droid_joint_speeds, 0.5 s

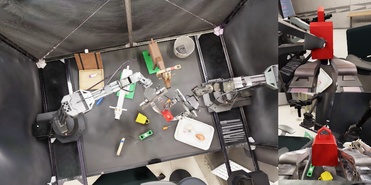R joints -3 -31 41 71 27 -87, -67 -91 339, -38 88 -29, 88 44 18, 49. L joints 17 27 -11 -81 75 109, -54 -83 294, -89 -42 -19, -40 90 -16, 12. Camera -89 61 1346, 15 -4 -99, -19 -98 1

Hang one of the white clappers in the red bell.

[0.00, 0.00, 0.00, 0.00, 0.00, 0.00, 0.45, 0.00, 0.02, 0.02, 0.00, 0.00, 0.04, 1.00]
